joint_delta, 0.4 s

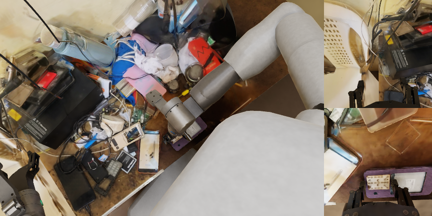R joints 45 45 -97 -110 134 3 -68, 225 -138 24, -1 -1 -100, -18 -98 1, 51. L joints 6 23 4 -125 -36 61 17, 463 224 235, 79 -11 -60, -15 -99 -1, 72. Camera 133 38 940, 20 -23 -95, -76 -65 0

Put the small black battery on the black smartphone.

R513525507461503500485499
